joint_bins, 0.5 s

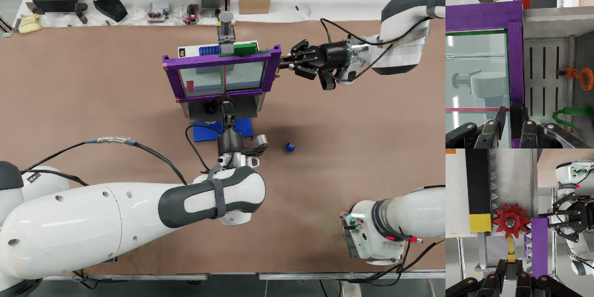R joints 6 -3 7 -137 94 96 45, 422 -154 387, -11 99 -4, -99 -11 0, 16. L joints 53 -25 -135 -124 85 100 -51, 326 19 334, 99 11 6, 6 0 -100, 21. Camera -51 23 935, 35 0 -94, 0 -100 -1

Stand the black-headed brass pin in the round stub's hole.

128 128 127 128 128 128 128 1 128 128 128 128 128 128 128 61
